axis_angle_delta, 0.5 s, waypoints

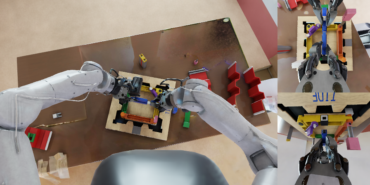R 409 -49 108, 9 50 -86, -99 17 0, 10. L 425 39 112, -13 -71 -69, -99 16 1, 10. Camera 190 16 1005, 28 1 -96, 4 -100 0

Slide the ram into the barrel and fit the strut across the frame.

right position: 0.2 1.0 0.0; rotation: -0.38 -0.65 0.66 0.2; gripper: 0.0
left position: 0.0 0.1 0.0; rotation: -0.97 -0.24 -0.06 0.1; gripper: 0.0
